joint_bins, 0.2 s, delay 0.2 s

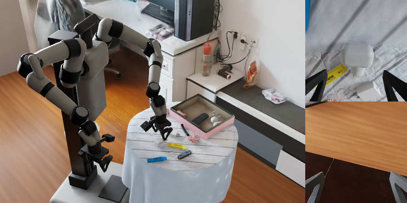R joints -75 102 -90 -109 3 8 -58, 247 -453 179, -1 0 -100, 98 -22 -1, 89. L joints -61 18 -83 -96 -17 36 -67, 395 -49 78, 1 -1 -100, -80 59 -1, 79. Camera 846 -1387 1249, -29 77 -56, 94 35 0

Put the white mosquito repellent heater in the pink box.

128 128 128 128 128 128 128 253 134 125 126 135 124 126 133 226
